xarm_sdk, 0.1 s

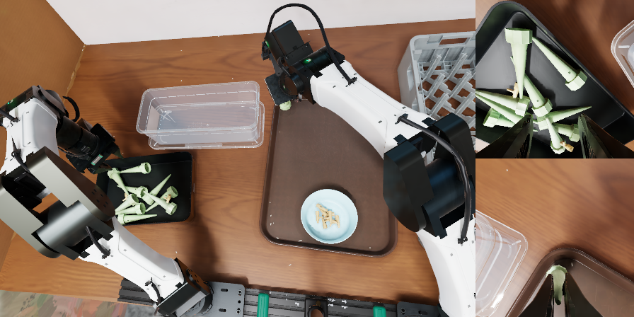R 491 84 110, 48 28 -83, 49 -87 -2, 7. L 285 487 117, 3 -6 -100, 78 -62 6, 35. Camera 40 24 754, 37 22 -91, 10 -98 -19
right.set_servo_cartesian([490.6, 83.9, 109.9, -178.8, -33.7, 28.5])
right.set_gripper_position(68)
left.set_servo_cartesian([284.8, 487.0, 117.1, 176.6, 1.8, 51.4])
left.set_gripper_position(314)

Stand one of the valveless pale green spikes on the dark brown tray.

right.set_servo_cartesian([492.2, 78.3, 106.0, -179.5, -32.8, 28.2])
right.set_gripper_position(9)
left.set_servo_cartesian([274.0, 527.5, 91.0, 180.3, 0.5, 46.6])
left.set_gripper_position(312)
